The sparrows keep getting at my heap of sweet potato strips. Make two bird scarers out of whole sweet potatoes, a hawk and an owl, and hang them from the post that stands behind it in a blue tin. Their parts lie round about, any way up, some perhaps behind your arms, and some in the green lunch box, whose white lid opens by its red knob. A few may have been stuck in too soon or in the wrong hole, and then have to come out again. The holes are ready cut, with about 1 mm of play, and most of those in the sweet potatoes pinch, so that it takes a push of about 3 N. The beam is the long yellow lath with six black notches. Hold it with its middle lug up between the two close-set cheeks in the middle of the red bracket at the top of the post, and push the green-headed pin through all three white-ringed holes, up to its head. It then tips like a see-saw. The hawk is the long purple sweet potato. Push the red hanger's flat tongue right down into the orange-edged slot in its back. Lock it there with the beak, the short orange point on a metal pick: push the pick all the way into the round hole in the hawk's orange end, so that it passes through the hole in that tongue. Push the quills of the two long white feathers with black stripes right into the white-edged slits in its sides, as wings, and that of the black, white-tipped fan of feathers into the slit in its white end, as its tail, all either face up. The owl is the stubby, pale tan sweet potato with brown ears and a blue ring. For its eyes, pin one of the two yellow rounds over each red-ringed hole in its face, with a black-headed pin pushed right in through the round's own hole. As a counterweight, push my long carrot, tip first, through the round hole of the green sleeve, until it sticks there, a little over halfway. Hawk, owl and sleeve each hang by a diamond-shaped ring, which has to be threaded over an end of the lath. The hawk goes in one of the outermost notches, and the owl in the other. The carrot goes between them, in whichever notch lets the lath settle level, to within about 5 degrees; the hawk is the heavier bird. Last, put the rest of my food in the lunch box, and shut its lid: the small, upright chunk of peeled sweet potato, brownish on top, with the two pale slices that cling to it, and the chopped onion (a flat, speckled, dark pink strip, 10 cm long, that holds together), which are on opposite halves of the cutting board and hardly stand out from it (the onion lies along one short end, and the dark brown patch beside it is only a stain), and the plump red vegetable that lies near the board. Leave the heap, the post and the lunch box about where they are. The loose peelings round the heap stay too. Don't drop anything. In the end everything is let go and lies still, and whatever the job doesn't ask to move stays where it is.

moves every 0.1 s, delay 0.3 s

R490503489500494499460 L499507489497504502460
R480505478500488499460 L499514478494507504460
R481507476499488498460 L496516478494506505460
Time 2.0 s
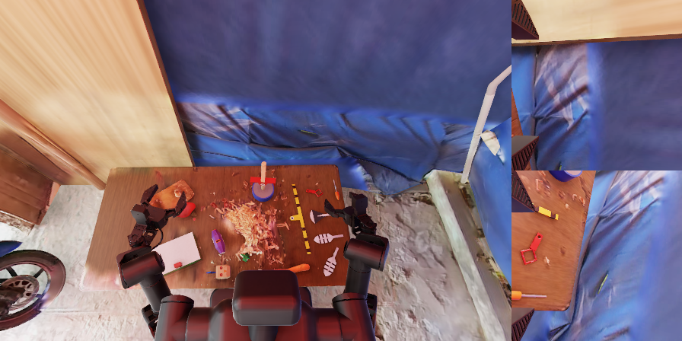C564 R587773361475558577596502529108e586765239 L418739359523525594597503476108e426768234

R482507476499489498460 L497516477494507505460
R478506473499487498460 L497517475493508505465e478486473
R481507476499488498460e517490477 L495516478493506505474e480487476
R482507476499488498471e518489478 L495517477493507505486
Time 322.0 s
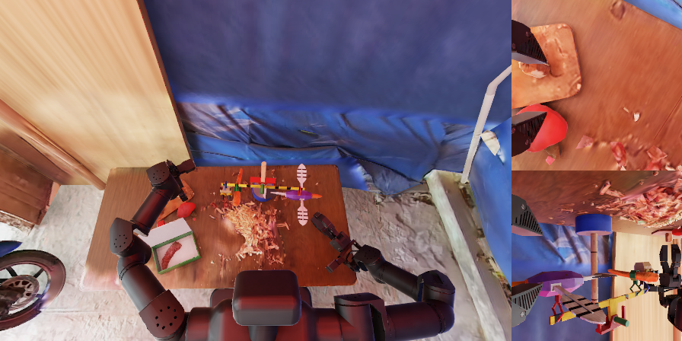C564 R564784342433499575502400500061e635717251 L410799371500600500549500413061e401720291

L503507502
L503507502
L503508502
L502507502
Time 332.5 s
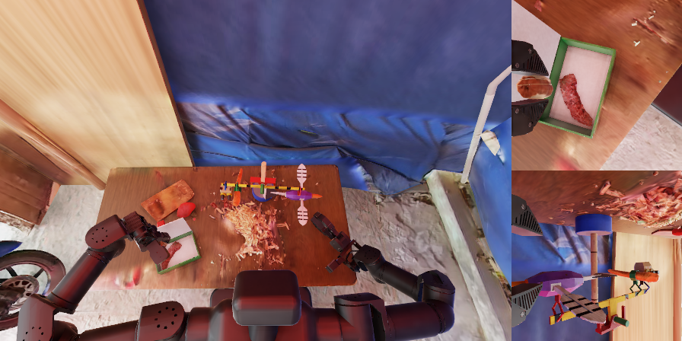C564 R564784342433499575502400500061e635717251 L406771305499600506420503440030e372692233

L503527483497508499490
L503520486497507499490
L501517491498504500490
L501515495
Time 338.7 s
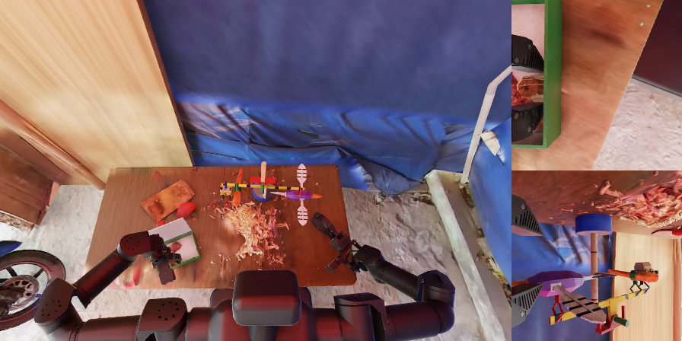C564 R564784342433499575502400500061e635717251 L407807292501600499408500460038e372698239

L501455525501486501540
L501455529501484501540
L501459532502483500540
L500463533502482500533
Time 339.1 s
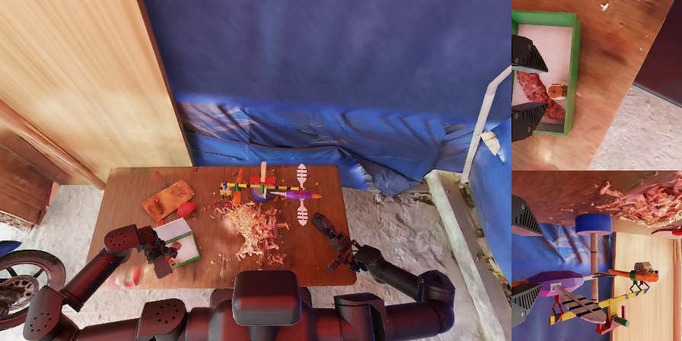C564 R564784342433499575502400500061e635717251 L407789296501600499413500451042e372694236

L501469532501482500522
L502474531501482500513
L501479531501482500505
L501482531501482500500
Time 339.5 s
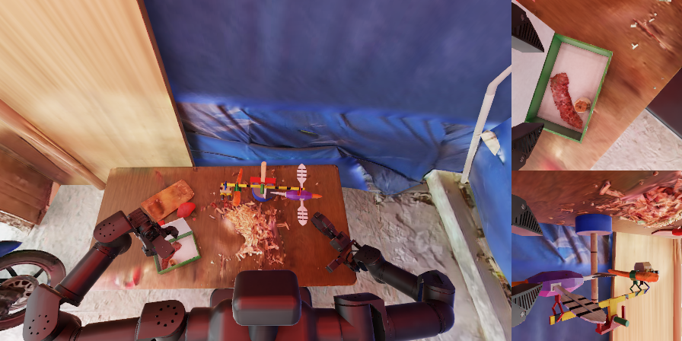C564 R564784342433499575502400500061e635717251 L408773308500600499428500430090e372695238

L502485531500482500500
L502488530500482500500
L502491530501483500500
L501493529501483500500
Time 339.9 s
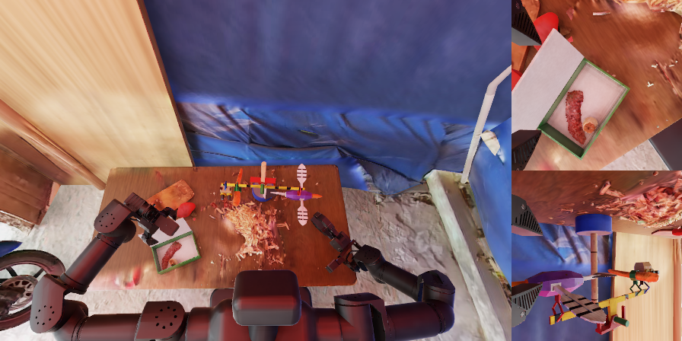C564 R564784342433499575502400500061e635717251 L409765320500600500449500414098e373698246

L502498528500483500500
L501501528500483500500
L502507527500483500500
L501512527500483500500e510515524
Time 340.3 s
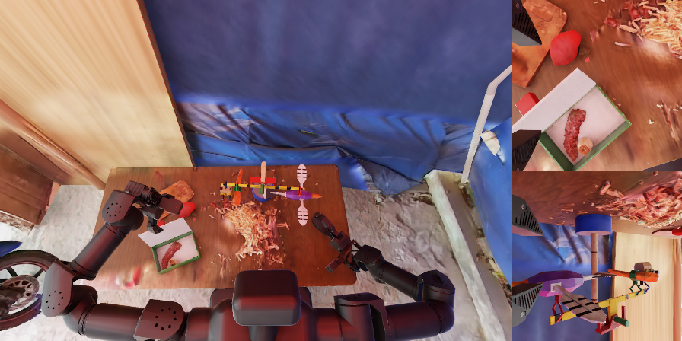C564 R564784342433499575502400500061e635717251 L410762332500600500472500404098e375702256

L502518526499484500500e511516524
L502523524499484499500
L501529519500487500500
L500535514500490500500
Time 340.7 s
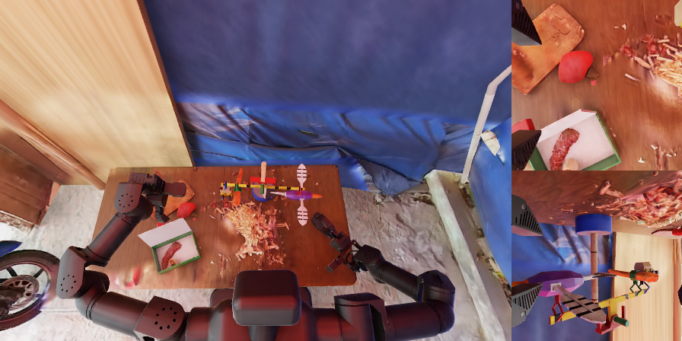C564 R564784342433499575502400500061e635717251 L411765343500600501495501400098e379706265

L500528507499494500500
L499529502498496500500
L499533502
L500537499
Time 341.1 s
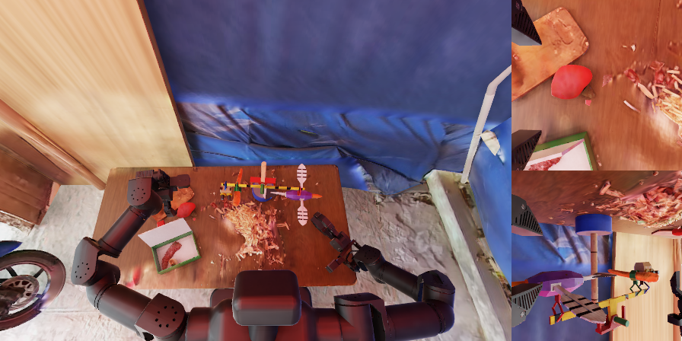C564 R564784342433499575502400500061e635717251 L411775351500600501512501401098e383711272

L500523498
L500519498
L500519499
L501520497e501502501
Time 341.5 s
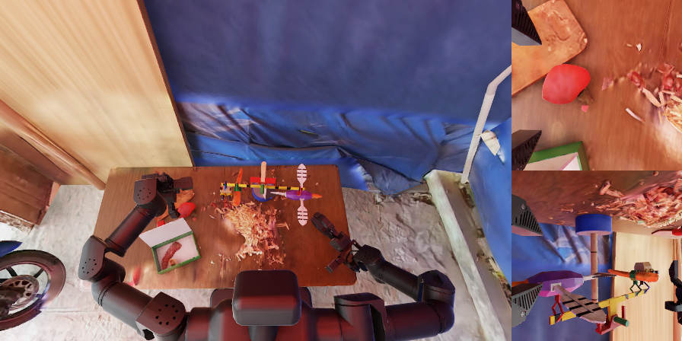C564 R564784342433499575502400500061e635717251 L411786352500600500515500401098e384715273

L501517497e501500501
L499512499
L500510500
L500509499
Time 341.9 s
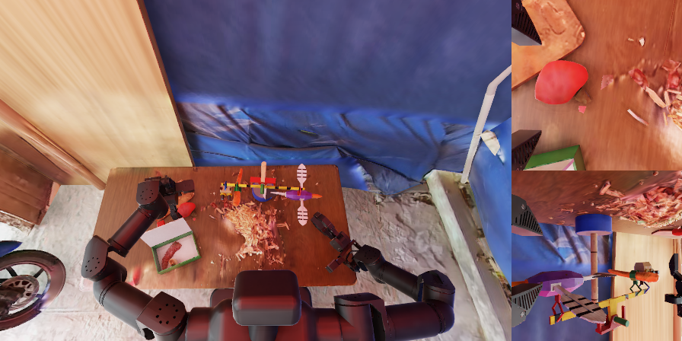C564 R564784342433499575502400500061e635717251 L411793352501600500515500401098e385716274

L501510498
L500510498
L501510498
L500507498
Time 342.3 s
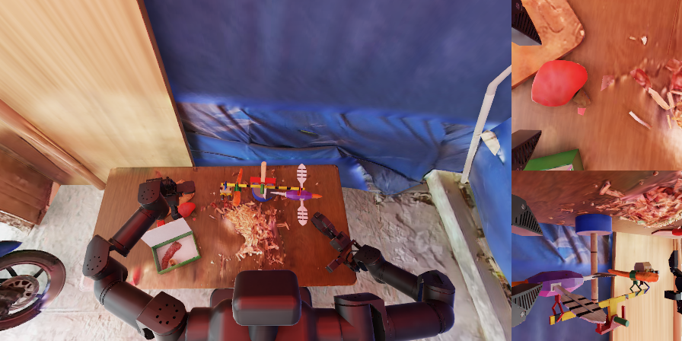C564 R564784342433499575502400500061e635717251 L411796352500600500515500401098e385717274

L501504498
L500503498
L500503498
L500502498
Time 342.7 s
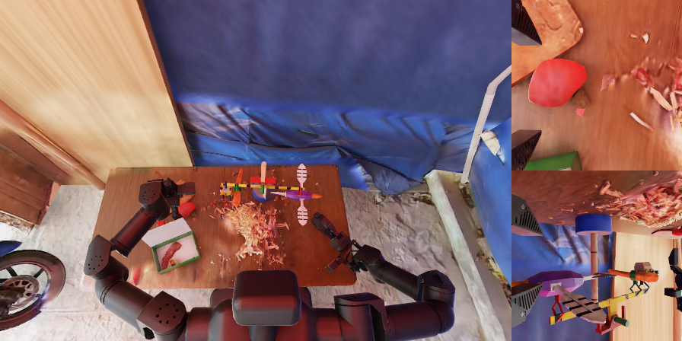C564 R564784342433499575502400500061e635717251 L411798352500600500515500401098e386718274

L500502498
L500502498
L500502498
L500502499
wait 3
L502504499500498500500
L503506500500497500500
L505507499500497500500
L504507500
L504507500500498500500
